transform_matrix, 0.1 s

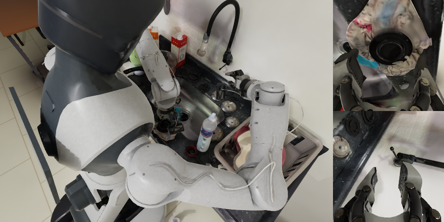R 567 -79 221, 34 84 -42, 16 39 91, 38. L 244 8 38, 0 0 -100, -94 34 0, 86. Camera -55 -353 777, 39 45 -81, 77 -64 1
right matrix: -0.927 0.157 0.340 0.567 0.374 0.385 0.844 -0.079 0.001 0.909 -0.416 0.221; gripper: 0.038
left matrix: -0.340 -0.941 -0.005 0.244 -0.941 0.340 -0.001 0.008 0.003 0.004 -1.000 0.038; gripper: 0.086

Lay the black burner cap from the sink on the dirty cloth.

right matrix: -0.927 0.157 0.341 0.567 0.375 0.385 0.843 -0.079 0.001 0.909 -0.416 0.221
left matrix: -0.343 -0.939 -0.004 0.243 -0.939 0.343 -0.001 0.007 0.002 0.004 -1.000 0.076; gripper: 0.087
